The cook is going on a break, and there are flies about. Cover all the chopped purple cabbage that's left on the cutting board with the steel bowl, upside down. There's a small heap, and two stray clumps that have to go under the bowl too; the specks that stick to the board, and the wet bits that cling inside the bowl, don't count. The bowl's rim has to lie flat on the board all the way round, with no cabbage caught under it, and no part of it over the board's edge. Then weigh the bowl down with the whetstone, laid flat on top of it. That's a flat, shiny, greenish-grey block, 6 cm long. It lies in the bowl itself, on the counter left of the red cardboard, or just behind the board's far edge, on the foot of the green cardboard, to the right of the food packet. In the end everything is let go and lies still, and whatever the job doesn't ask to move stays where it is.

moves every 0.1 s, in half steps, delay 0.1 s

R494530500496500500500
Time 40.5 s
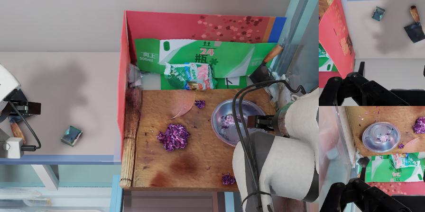C557 R568704366502588548400497509087e542660218 L416701377505587550400502506088e419661225

R490560501494498500500
R484586501492498499500
R486572505494498498500
R484574507494498498500
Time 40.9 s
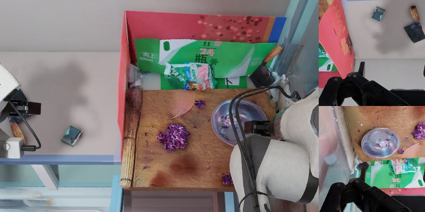C557 R567712365502589545400497509087e542659218 L416701377505587550400502506088e419661225

R484576507494498498500
R483586509492498499500
R485570509494498498500
R483572509494498498500
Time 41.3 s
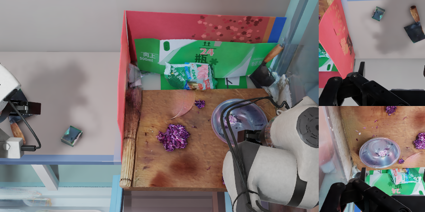C557 R565724365501591541400498508087e543657221 L416701377505587550400502506088e419661225

R483576509494498498500
R481586509492498499500
R484570507494500498500
R482574507492500499500
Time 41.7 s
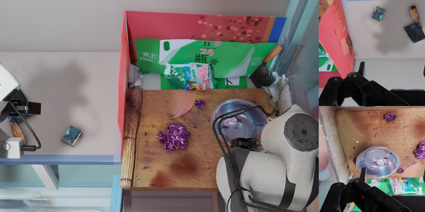C557 R563735365501593537400499506087e544652226 L416701377505587550400502506088e419661225

R483578509492500499500
R481588509492498499500
R485572509494500500500
R485576509492500499500
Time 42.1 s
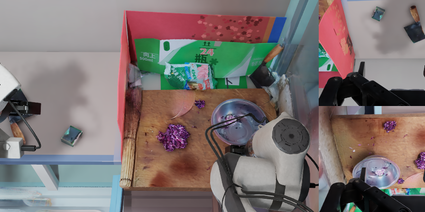C557 R561746365501594533400499505087e546646233 L416701377505587550400502506088e419661225

R485580509494498498500
R483588509494498500500e634466594
R480576507e616474583
R478570507496500504500
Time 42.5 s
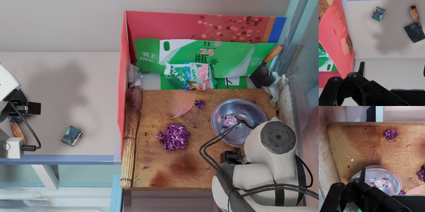C557 R560758365502596529400501504087e556641244 L416701377505587550400502506088e419661225

R483558509496500502500e524472587
R491550511e494470587
R497544510496500498500
R497538508
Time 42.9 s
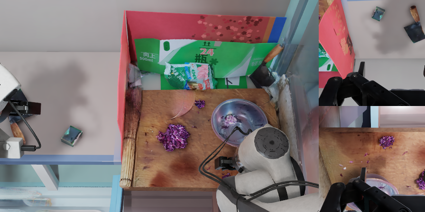C557 R557766365500596527400499503087e564638254 L416701377505587550400502506088e419661225

R497530508
R497524512498500498500
R497520512
R497518514
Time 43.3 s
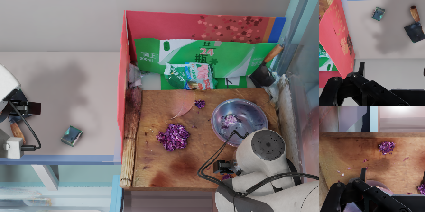C557 R556771365500597525400499503087e562635262 L416701377505587550400502506088e419661225

R497518514
R499512514500500498500
R499508512
R499502514
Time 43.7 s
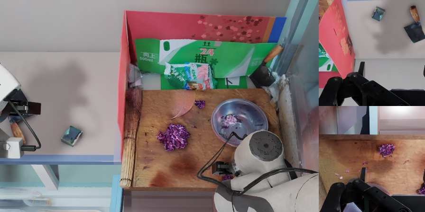C557 R556774365500597524400499503087e561634266 L416701377505587550400502506088e419661225

R499498514
R499496512
R499496512
R499496510
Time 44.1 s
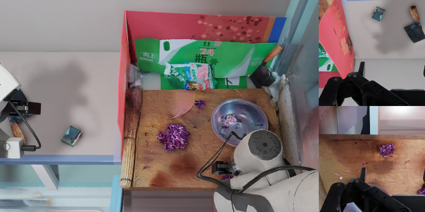C557 R556774365500597523400500503087e561634268 L416701377505587550400502506088e419661225

R500498506
hold
hold
hold
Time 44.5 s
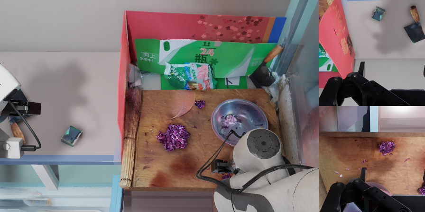C557 R556774367501597524400500503087e561634269 L416701377505587550400502506088e419661225

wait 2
R501528508486500501500
R501556518472500500500
R504582524462500500500
R508598528458498499500
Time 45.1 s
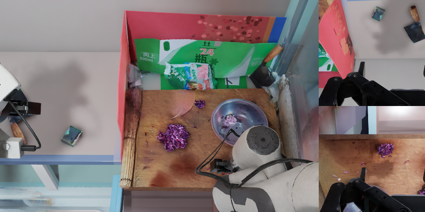C557 R555777367499598519400498504087e561634274 L416701377505587550400502506088e419661225

R514580523468496494500
R517576517476496494500
R517568509482496495500
R512562503486496499500
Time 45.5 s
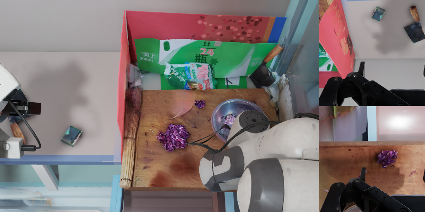C557 R555788370500600504400500505087e553634296 L416701377505587550400502506088e419661225

R510544503492496499500
R506540502496496498500
R500534500
R498532498
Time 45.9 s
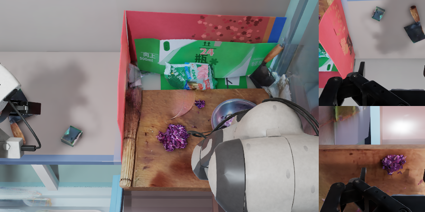C557 R556795371501600500400501504087e545637306 L416701377505587550400502506088e419661225

R500528498
R504526498
R506524498
R504522498
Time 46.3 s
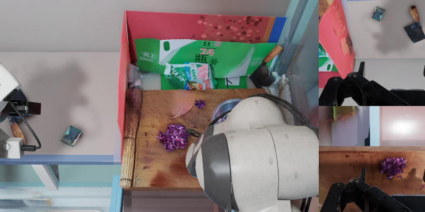C557 R556799371502600500400502504087e541639311 L416701377505587550400502506088e419661225

R504520498
R502514496
R502508496
R502504496
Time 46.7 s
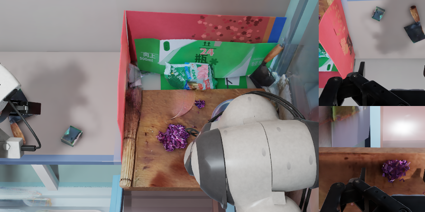C557 R556801371502600499400502504087e540641314 L416701377505587550400502506088e419661225

hold
hold
hold
hold
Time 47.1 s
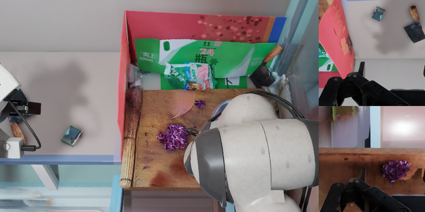C557 R556802371502600499400502504087e540641315 L416701377505587550400502506088e419661225

hold
hold
hold
R498496500
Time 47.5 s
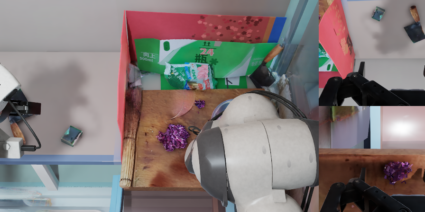C557 R557802371501600499400501503087e540641315 L416701377505587550400502506088e419661225

R498496500
R498496500500500500460
R498496500500500500460
R498496500500500500460
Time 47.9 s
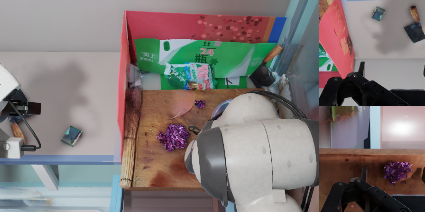C557 R557802371501600499400501503080e540641315 L416701377505587550400502506088e419661225

R498496500500500500460
R498496500500500500460
R498498500500500500460
R498498498500500500460
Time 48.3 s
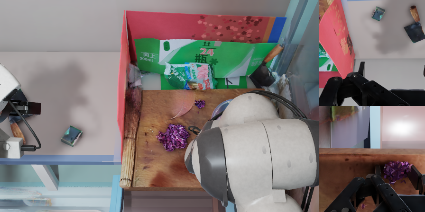C557 R557802371501600500400501503043e540641315 L416701377505587550400502506088e419661225

R498498498500500500461
R500498498500500500465
R500500498500500500465
R500500496500500500465
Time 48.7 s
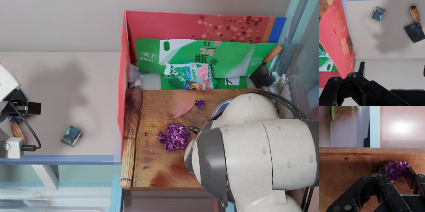C557 R556802371501600500400501503034e540641314 L416701377505587550400502506088e419661225

hold
hold
hold
hold
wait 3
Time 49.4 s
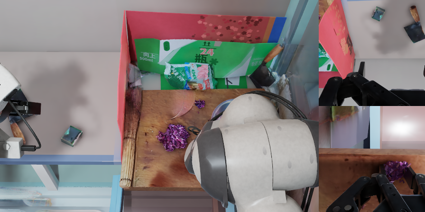C557 R556802371501600500400501503034e541640314 L416701377505587550400502506088e419661225

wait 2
R500456502
R498410502
R475392516
R446390526499502508490e581460385
R424418539499504510490
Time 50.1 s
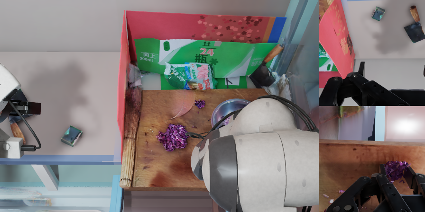C557 R557793373504600500400504502034e545637307 L416701377505587550400502506088e419661225

R419450553499504508490
R426478565
R449498551494502498490
R448508557494502496490
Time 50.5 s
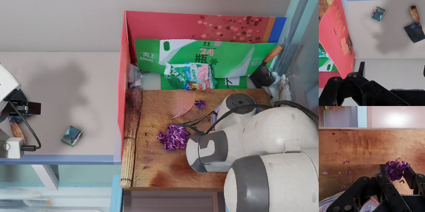C557 R546784379498600503400498502034e550635298 L416701377505587550400502506088e419661225

R446514564494502494490
R439514574494500494490
R450516561494500494490
R446518564494500494490
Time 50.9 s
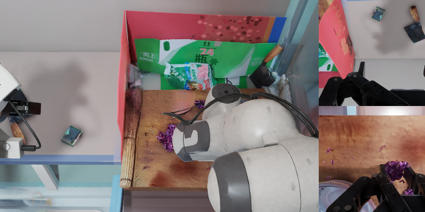C557 R537783386498600503400498503034e544636302 L416701377505587550400502506088e419661225

R442518566494500494490
R433518574494502496490
R444518562494502496490
R440522564492502497490
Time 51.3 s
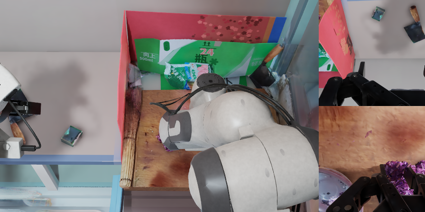C557 R530782394499600503400499502034e537638307 L416701377505587550400502506088e419661225

R440524562492502497490
R436526562494502498490
R443526554494500498490
R456540539494500498490
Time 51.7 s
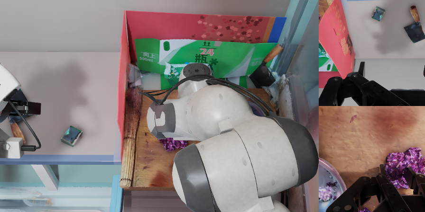C557 R523782402500600502400500503034e532641312 L416701377505587550400502506088e419661225

R468548528494502498490
R475554522494502498490
R479552517494500500490
R481548517e475532542
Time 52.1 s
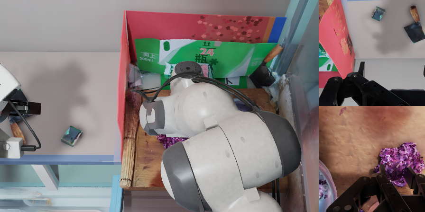C557 R519786405501600502400501503034e528644315 L416701377505587550400502506088e419661225

R485544517
R489542517
R491542517
R489542515
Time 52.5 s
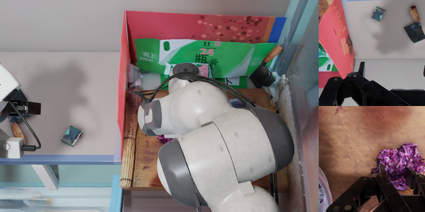C557 R518789405501600501400501503034e526646318 L416701377505587550400502506088e419661225

R487538513
R487532513
R489528513498498502520
R489524513498498502520
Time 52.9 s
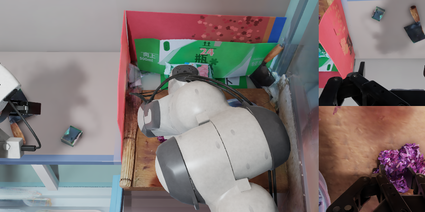C557 R518791405501600500400501504034e525647319 L416701377505587550400502506088e419661225

R489524513498498502520
R489524511498498502514
R491522511498498500505
R495518508
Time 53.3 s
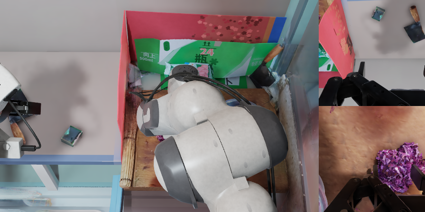C557 R517792406500600500400500504055e525648320 L416701377505587550400502506088e419661225

R498510504
hold
hold
R500492498
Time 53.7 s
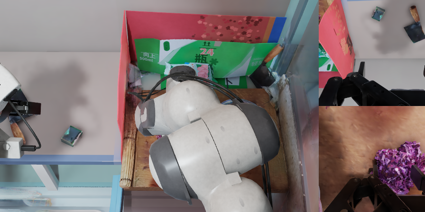C557 R517795407501600500400501503054e523650322 L416701377505587550400502506088e419661225

R500492496
R500494496
R500494494
R500494494
R500494494
R500494494
R500494494
R502496494
R501498492
R502500494
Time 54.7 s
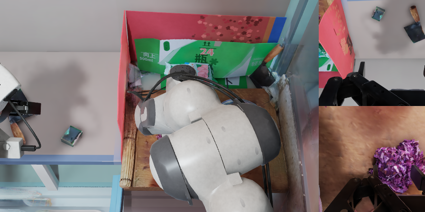C557 R517794407501600500400501503054e523650322 L416701377505587550400502506088e419661225

R502500494
hold
hold
hold
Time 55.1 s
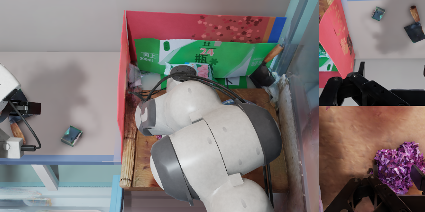C557 R517794407501600500400501503054e523649322 L416701377505587550400502506088e419661225

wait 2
R502456502
R502412502
R513392521504496500505
R523386539508494501505
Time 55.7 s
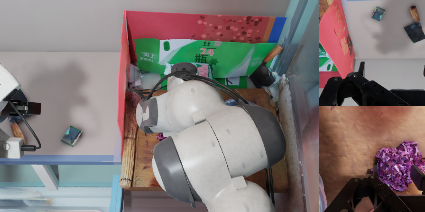C557 R518789407501600499400501502055e525647320 L416701377505587550400502506088e419661225

R538418558514492501513
R551454573516490499509
R555482579516488497507
R560498590518486495509
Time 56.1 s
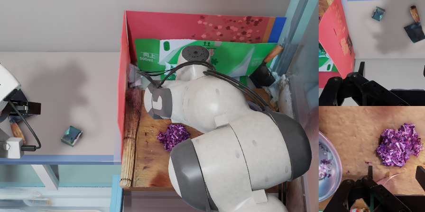C557 R522776413498600505400498499068e531643315 L416701377505587550400502506088e419661225

R558506598520486495510
R553510601520486497510
R535516584516490497500
R527518578514490497509
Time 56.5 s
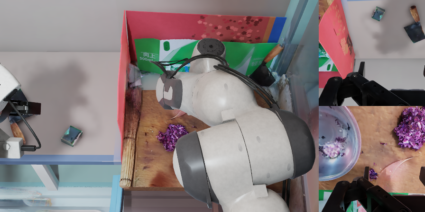C557 R532773423498599513400499493078e533644317 L416701377505587550400502506088e419661225

R521518571512492497509
R516516569512492499507
R516516563512494499500
R516516557510494497500
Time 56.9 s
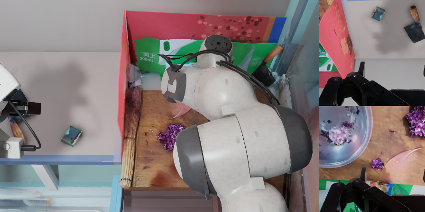C557 R535773430497598517401499489087e533645321 L416701377505587550400502506088e419661225

R513518551510496497500
R509516548508496497500
R507518546508496497500
R509516546508496497500
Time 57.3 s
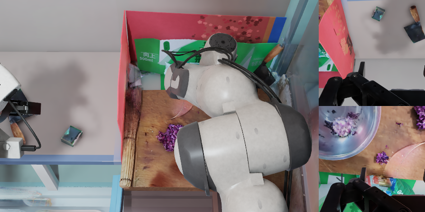C557 R538773433497598520401499488087e534646322 L416701377505587550400502506088e419661225

R509516546508496499500
R505518540506496500500
R502518534506498498500
R500518530
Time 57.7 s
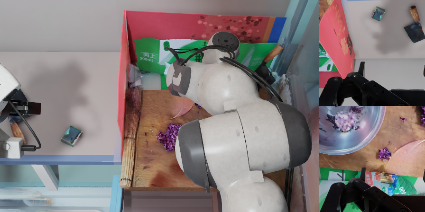C557 R539773436496598521401499486087e534647324 L416701377505587550400502506088e419661225

R498518528
R498518526
R498518526
R497518522
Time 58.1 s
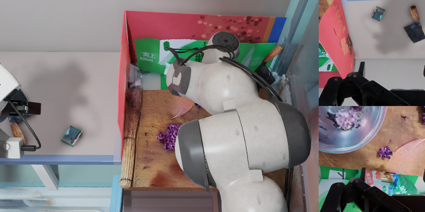C557 R539773437497597522401500486087e534648324 L416701377505587550400502506088e419661225

R499514516
R501508510
R502500506
R502494500
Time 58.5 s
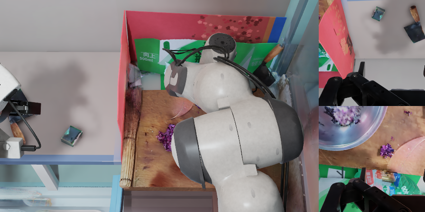C557 R539776439498597523401501486087e533650327 L416701377505587550400502506088e419661225

R500492498
R498494494
R497496492
R497496492
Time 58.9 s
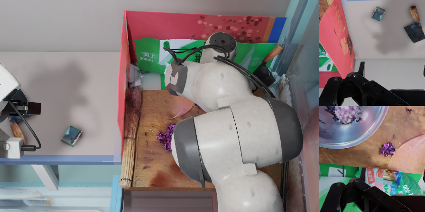C557 R539776440498597524401501486087e533650327 L416701377505587550400502506088e419661225

R497496492
R497496492
R497496492
R497496492
R497496492
R499498492
R499500492
R500500494
hold
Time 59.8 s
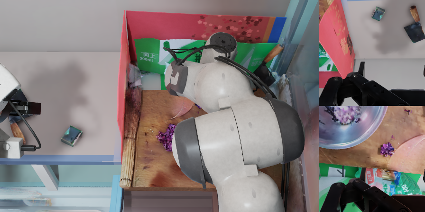C557 R539775439497597524401501486087e533650327 L416701377505587550400502506088e419661225

hold
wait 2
R499528512486500499500
R498556524472500496500
R500554534476500496500
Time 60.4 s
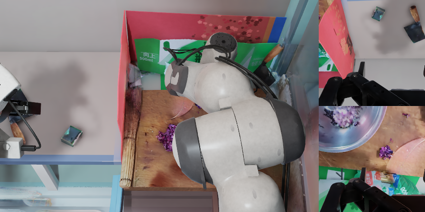C557 R538776438496598520401499485087e533650327 L416701377505587550400502506088e419661225

R507574552475500492500
R512592557473502490500
R511580551479502489500
R513584549483504491500
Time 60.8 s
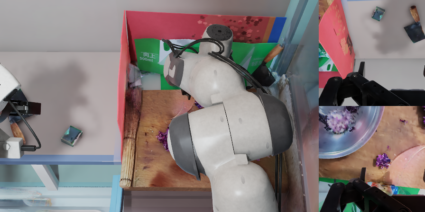C557 R537783439496600507401497484087e531656334 L416701377505587550400502506088e419661225

R511580543489504491500
R508576536492506493500
R508558532494506492500
R508552528496506494500
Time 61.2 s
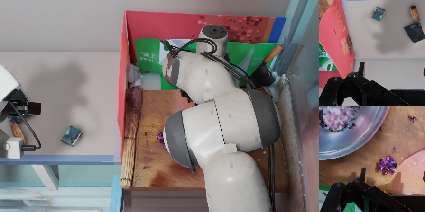C557 R538792442498600501401498483087e529664341 L416701377505587550400502506088e419661225

R508546524498506494500
R507544522500506496500
R507542520500506496500
R505542520500506496500
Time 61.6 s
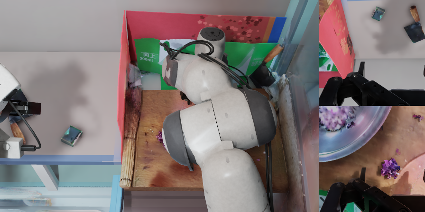C557 R538796443499600499402499483087e529668343 L416701377505587550400502506088e419661225

R505542522502506496500
R506542524502506496500
R506540524502506498500
R506534526504508498500
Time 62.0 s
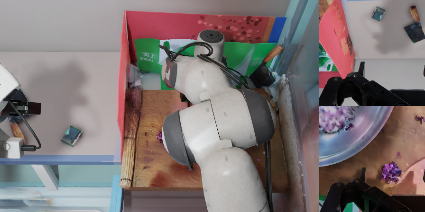C557 R538799442499600498402499482087e529669344 L416701377505587550400502506088e419661225

R508530526504508498500
R508524526504506498500
R506522524504506496500
R504522524504506496500
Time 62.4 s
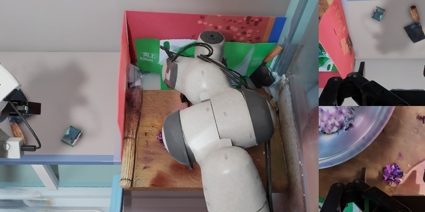C557 R538800442499600498401499483087e529670345 L416701377505587550400502506088e419661225

R503522522504506496500
R505522520504504496500
R505518514
R505510510
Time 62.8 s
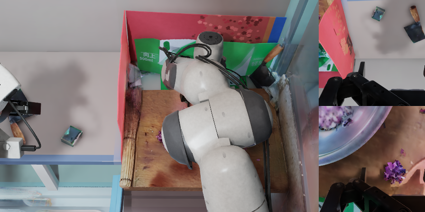C557 R538802444500600499401500485087e528672346 L416701377505587550400502506088e419661225

R502502504
R502494502
R500492498
R500494496
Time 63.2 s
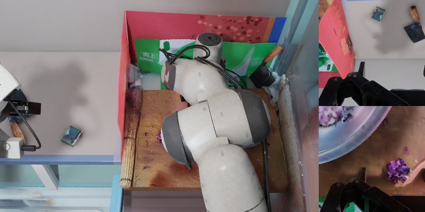C557 R539804446501600500401501486087e528674347 L416701377505587550400502506088e419661225

R500494494
R500496494
R500496494
R500496494
R502496494
R502496494
R502496494
R500496494
R500496494
